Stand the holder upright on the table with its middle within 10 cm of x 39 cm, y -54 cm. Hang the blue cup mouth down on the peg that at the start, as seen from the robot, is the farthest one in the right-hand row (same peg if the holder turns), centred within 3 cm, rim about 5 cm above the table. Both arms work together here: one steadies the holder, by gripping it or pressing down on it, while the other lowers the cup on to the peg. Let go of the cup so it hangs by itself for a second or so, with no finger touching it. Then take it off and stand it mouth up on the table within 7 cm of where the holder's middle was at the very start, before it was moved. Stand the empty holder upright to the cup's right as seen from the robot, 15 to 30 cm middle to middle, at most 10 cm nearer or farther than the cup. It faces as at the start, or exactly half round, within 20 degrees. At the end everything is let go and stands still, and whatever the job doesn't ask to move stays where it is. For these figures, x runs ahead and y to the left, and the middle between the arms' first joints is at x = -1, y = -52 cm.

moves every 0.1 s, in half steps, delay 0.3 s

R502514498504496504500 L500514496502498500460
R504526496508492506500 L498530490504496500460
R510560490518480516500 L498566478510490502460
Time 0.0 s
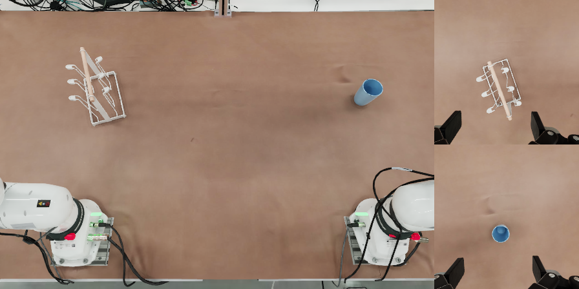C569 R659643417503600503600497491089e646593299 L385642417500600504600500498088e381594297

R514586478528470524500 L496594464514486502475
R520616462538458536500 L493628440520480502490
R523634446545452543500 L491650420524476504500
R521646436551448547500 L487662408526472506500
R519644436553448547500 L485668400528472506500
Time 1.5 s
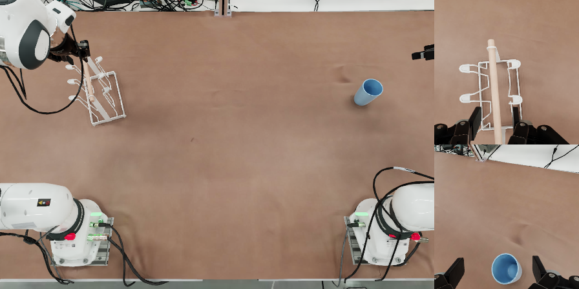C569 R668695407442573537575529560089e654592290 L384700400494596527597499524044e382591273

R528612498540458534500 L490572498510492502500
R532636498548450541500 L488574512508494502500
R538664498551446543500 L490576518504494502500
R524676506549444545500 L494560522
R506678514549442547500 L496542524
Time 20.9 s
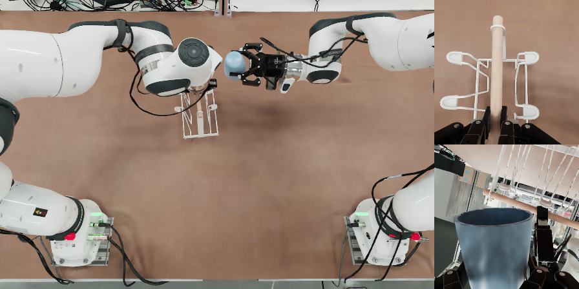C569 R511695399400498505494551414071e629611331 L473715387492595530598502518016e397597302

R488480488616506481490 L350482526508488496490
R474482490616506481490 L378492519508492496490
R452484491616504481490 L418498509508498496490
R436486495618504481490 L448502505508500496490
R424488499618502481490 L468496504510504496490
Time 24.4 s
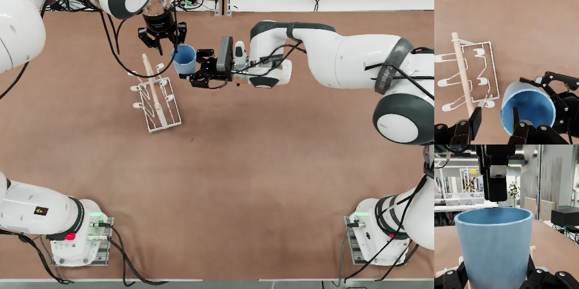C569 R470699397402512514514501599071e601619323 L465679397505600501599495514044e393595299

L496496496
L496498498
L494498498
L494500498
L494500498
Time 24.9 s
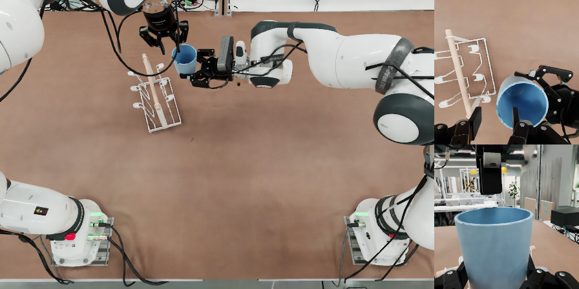C569 R470699398402512514514500599071e601619323 L466677396507600499599493512044e393595299

L494502498
L496502498
L496504498
L496504498
L498504498
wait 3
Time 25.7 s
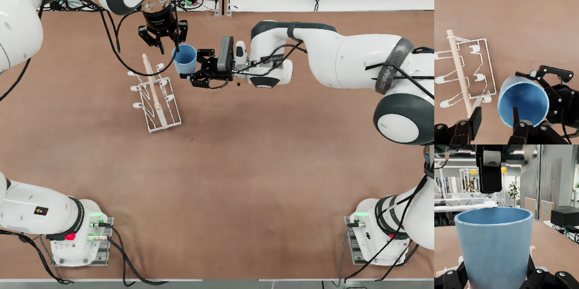C569 R470699398402512514514500599071e601619323 L465677396506600499599494512044e393595298

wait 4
L502510502
L502518504
L504536504502500498500
L506548506
L508554506504500498500
L508552506
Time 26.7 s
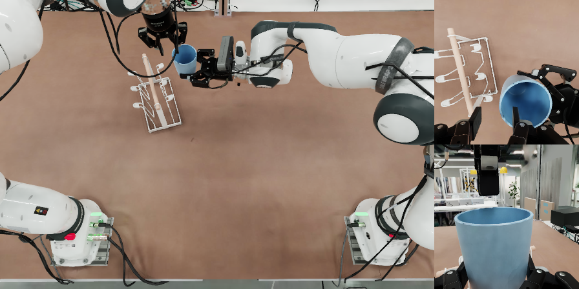C569 R470699398402512514514500599071e601619323 L465680396506600499599494512044e393595298

L508538508
Re492500492 L508526508
Re492500492 L508514510502500500460
L510508512502500500460
L510506512502500500460
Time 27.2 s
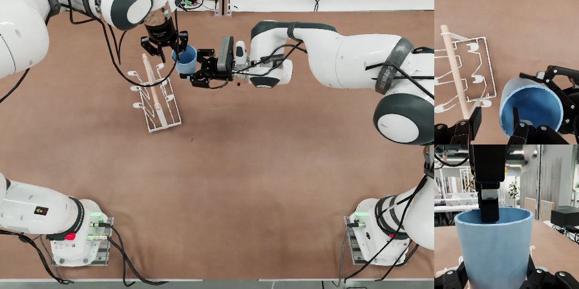C569 R470699398402511514514500599071e601619323 L465687395507600500599493512043e393595298

L508506510502500500475
R504502504 L502508510500500500491
R504500506 L502508510500500500493
R504500504 L502506510500500500493
R502500504 L500506508500500502493
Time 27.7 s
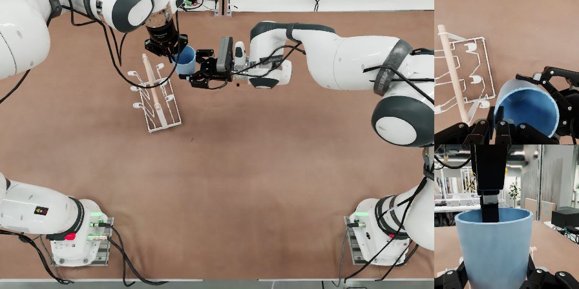C569 R469699397402512514514500599071e600619322 L466687395508600501599492512007e393595298

L500506506
L500504506
L500504506
L498502504
R498496500500500500518 L498502504
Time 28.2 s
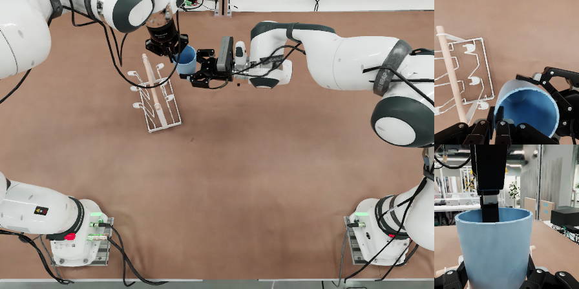C569 R470699398402512514514500599071e600619322 L466687396508600501599492512007e393595299

R498494498500500500518 L496502502
R496494498500500502518 L496500502
R496494498502500500515
R498498496 L504494496
R498502496 L508488494
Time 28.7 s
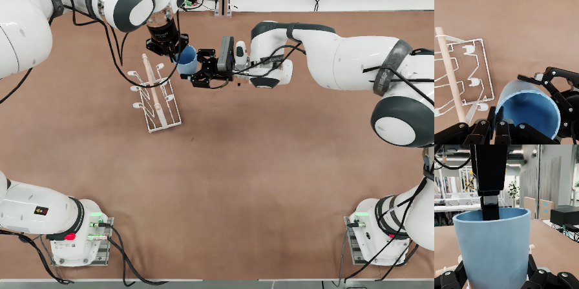C569 R470699398402512514514501599088e600619322 L465689397507600501599493511006e393595300

R500504496 L508486494
R500506496 L506488496
R500506498 L502492496
R500506498 L500494498
R502506500 L498498496
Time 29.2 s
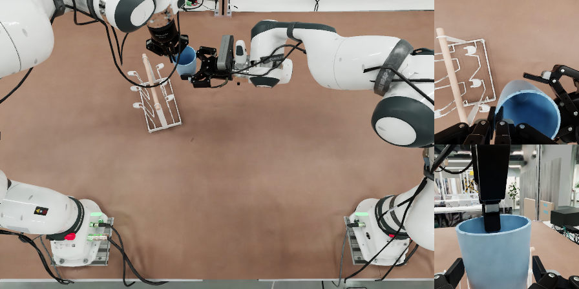C569 R470698398402511514514501599089e600619322 L466688397506600501599493511006e393596300

R502506500 L498498496
R504506500 L482498498
R506504498 L466498498
R522502496 L428498499
R536502494 L396498499
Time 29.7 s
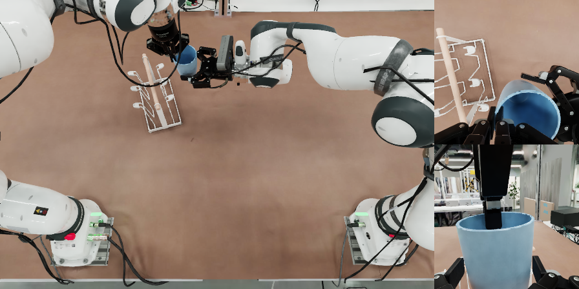C569 R470699398402512514514500599089e600618322 L466688397506600501599494512006e393595299

R564498491 L354500496
R586490487 L326502492
R596484483 L312502488500504496494
R598482481 L310504484500504494494
R580482481 L314504484500504494494
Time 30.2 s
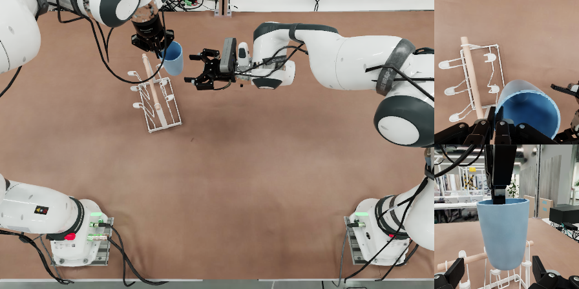C569 R475701397402514515515500599089e602617322 L448687401505600501599495514006e390594296

R560484481e524466472 L320506484500506494494
R536486482e512478476 L330516486500506494494
R520488482500494504500 L338528486500506494494
R508488484 L354556488500506494494
R504490486 L366580490502506494494
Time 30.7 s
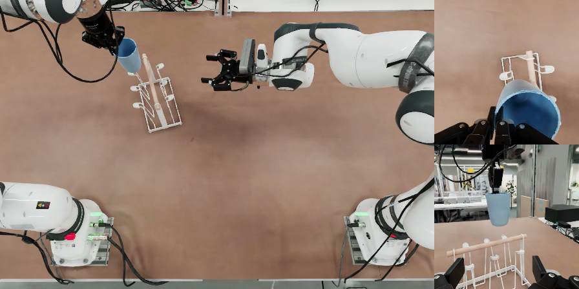C569 R489700397402513516516500599089e608611319 L407687402505600500599495514006e384592287

R502490490 L384614495504506496494
R504490492 L394640499504506496494
R504490492 L410660503504506496494
R504492494 L418670507502506496494
R502496494 L436670507502506498494
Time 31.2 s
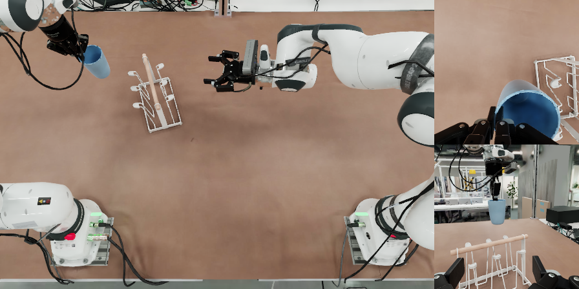C569 R489700396402511515515499599089e609610318 L383699400506600500599495514006e381592289

R500498496e494498488 L450668507502506498494
R500502496e492498490 L468648506504506498494
R498504496 L480630504504506498494
R498504498 L488600504504506496494
L494574502504506496494
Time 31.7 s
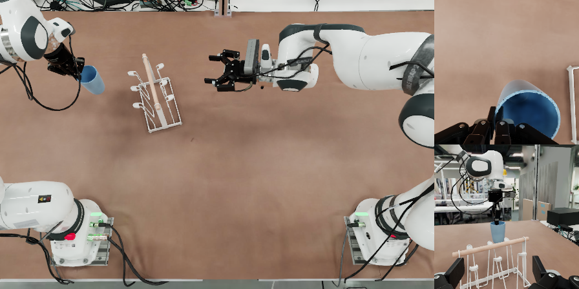C569 R490699395402511514514500599089e608609317 L371730401505600499599495514006e378596303

L496548502504504496494
L498532502506504496494
L498520502506504496538
L498516502506504496538
L498502500504504496538
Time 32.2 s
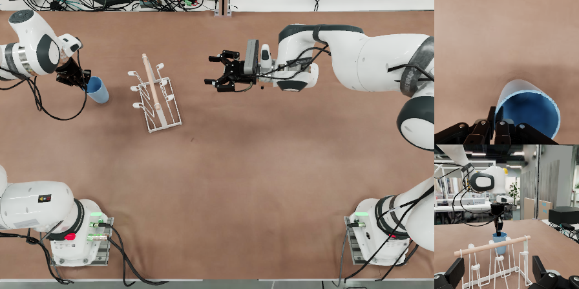C569 R490699395402511514514500599089e608609316 L370741401505600498599495514006e377599311

L496490500504504496525
L494456496504504496512
Re490500492 L490424492504504496500
Re490500490 L486394484504504496500
L484376476502504496500
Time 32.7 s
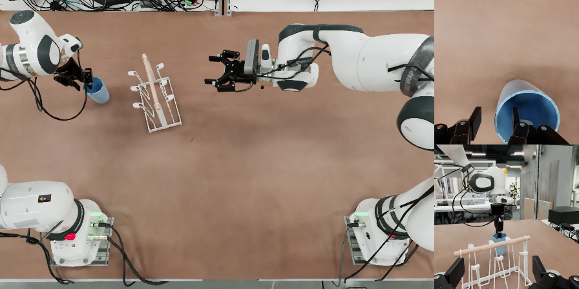C569 R490699395402511514514500599089e607609316 L369739402505600499599495514044e377598308

R496504498 L484394474502506496500
R498504500 L486418474502506496500
R500504502 L490456480502506496500
R502504504 L494486484500506496500
R500502504 L498504486500506498500
